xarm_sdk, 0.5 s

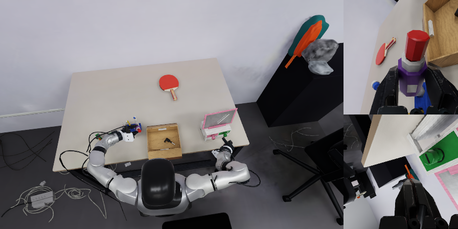R 275 -389 87, 71 -50 -50, 70 57 44, 0. L 369 141 130, 56 -76 -32, -61 -12 -78, 30. Camera -134 -40 1051, 54 -2 -84, -5 -100 -1
right.set_servo_cartesian([274.8, -388.9, 87.4, 138.5, 48.6, 95.5])
right.set_gripper_position(0)
left.set_servo_cartesian([369.2, 140.6, 130.4, -112.4, -32.1, -131.4])
left.set_gripper_position(298)

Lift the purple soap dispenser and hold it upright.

left.set_servo_cartesian([363.1, 132.4, 141.4, -120.8, -54.0, -117.0])
left.set_gripper_position(0)
